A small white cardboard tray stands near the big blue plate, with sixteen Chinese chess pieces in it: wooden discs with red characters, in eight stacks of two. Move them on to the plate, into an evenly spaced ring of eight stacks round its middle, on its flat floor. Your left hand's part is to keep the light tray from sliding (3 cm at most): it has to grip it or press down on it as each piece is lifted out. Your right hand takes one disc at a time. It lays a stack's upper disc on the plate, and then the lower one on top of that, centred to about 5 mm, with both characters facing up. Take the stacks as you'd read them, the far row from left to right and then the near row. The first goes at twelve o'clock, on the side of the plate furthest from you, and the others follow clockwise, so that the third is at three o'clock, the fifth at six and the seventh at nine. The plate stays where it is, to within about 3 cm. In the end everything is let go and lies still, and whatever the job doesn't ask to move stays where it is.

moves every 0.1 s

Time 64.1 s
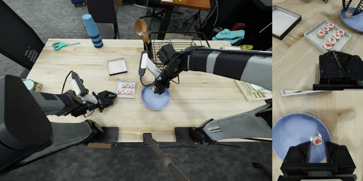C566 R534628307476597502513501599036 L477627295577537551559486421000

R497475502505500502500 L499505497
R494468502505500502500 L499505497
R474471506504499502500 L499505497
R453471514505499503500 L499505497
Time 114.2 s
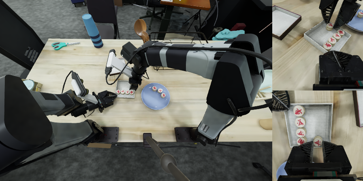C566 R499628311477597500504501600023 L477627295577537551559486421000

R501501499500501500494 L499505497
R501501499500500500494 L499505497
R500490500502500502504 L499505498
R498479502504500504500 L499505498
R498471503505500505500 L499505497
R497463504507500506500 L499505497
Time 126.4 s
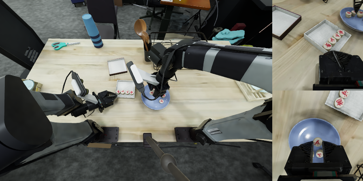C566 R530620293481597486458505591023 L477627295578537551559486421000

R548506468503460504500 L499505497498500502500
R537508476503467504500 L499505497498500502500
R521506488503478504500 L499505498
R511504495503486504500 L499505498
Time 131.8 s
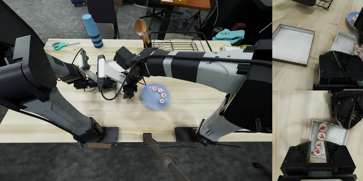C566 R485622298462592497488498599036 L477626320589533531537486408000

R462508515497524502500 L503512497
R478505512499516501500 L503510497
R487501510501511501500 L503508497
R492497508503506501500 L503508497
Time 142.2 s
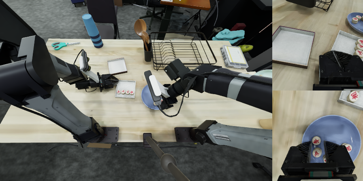C566 R533626283461592492474497597034 L478626320590530531536488407000

R491471503505502503500 L499506496497500502500
R482472507503503502500 L499506496498500502500
R463476516502506501500 L499506496498500502500
R448482522501509501500 L499506496497500502500
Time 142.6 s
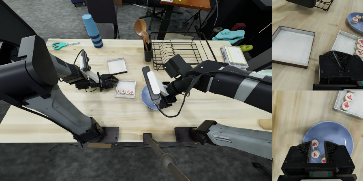C566 R526620284458591494475495597034 L478626320590530531536488407000

R435491526499513499500 L499506495497500502500
R428494529499517499500 L499506496497500502500
R422494532499519499500 L499506496497500502500
R421495532499521499500 L499506496497500502500
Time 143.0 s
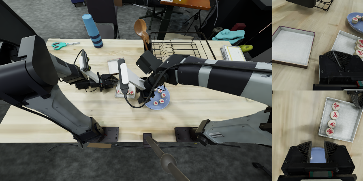C566 R506620290458591495483497599034 L478626320590530531536488407000

R426498531499520499500 L499506496497500502500
R432501529500519500500 L499506496497500502500
R448504524501515500500 L499506496497500502500
R460505520501512500500 L499506496497500502500
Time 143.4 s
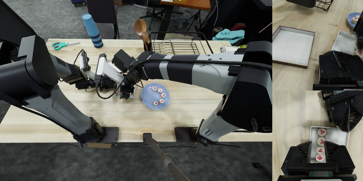C566 R483625298460591499499501600034 L478626320590530531536488407000

R476502514502509500500 L499506496498500502500
R484499510503506501500 L499506496498500502500
R490494507504504501500 L499506496497500502500
R491493506504502501500 L499506495497500502500
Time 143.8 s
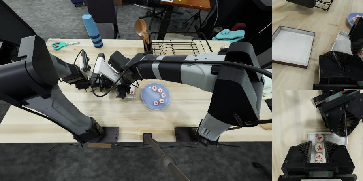C566 R480627300460591500505502600034 L478626320590530531536488407000

R492493505504502500500 L499506496497500502500
R492493505504501501500 L499506496497500502500
R492493505504501501500 L499506496497500502500
R492493505503501501500 L499506496497500502500
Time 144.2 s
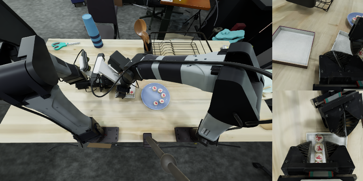C566 R479627300460591501505501600034 L478626320590530531536488407000

R493494504 L499506496497500502500
R495495504 L499506496497500502500
R499499502 L499506496497500502500
L499506496497500502500
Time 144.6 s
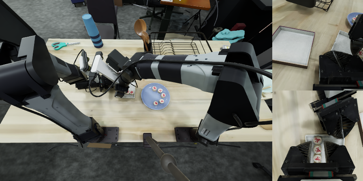C566 R478625301459591504506499600034 L478626320590530531536488407000

L499506496498500502500
L499506496498500502500
L499506496497500502500
L500506495497500502500
L499506496497500502500
L499506495497500502500
R500504498499500499500 L499506495497500502500
R500508496499500498500 L499506496497500502500
R500513496498500497500 L499506496497500502500
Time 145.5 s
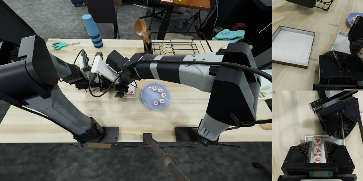C566 R478626301460591503506499600034 L478626320590530531536488407000

R501516497498500497500 L499506496497500502500
R501513500 L499506496497500502500
R501509501 L499506496497500502500
R500504501 L499506496497500502500
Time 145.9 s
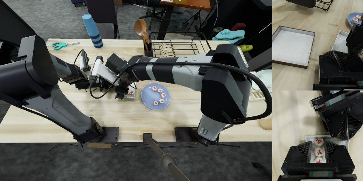C566 R478630300462593501506501600034 L478626320590530531536488407000

R499502501 L499506496498500502500
R500502501 L499506496498500502500
R500502501 L499506496497500502500
R500502501 L499506495497500502500
R500502501 L499506495497500502500
R501502501 L499506496497500502500
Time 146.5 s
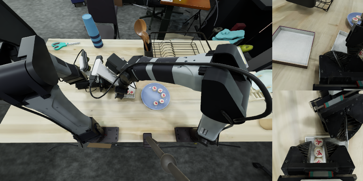C566 R477630301462592502506501600034 L478626320590530531536488407000

R501503500 L499506496497500502500
R502503500 L499506496497500502500
R502503499 L499506496497500502500
R502502499 L499506496497500502500
R502502499 L499506496497500502500
R502502499 L499506496498500502500
R502502499 L499506496498500502500
R502502499 L499506496497500502500
R502502499 L499506495497500502500
R502502499 L499506496497500502500
R502502499 L499506496497500502500
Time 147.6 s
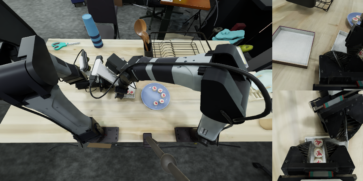C566 R477630301461592502506500600034 L478626320590530531536488407000

R502502499 L499506496497500502500
L499506496497500502500
L499506496497500502500
L499506496497500502500
L499506496497500502500
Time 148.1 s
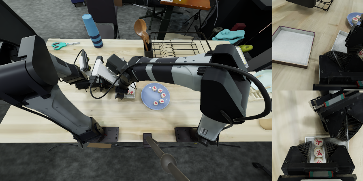C566 R478631301462592502506501600034 L478626320590530531536488407000

R500500500500500500483 L499506496498500502500
R500500500500500500483 L499506496498500502500
R499499501500500500492 L499506496497500502500
R499499500500500500494 L499506495497500502500
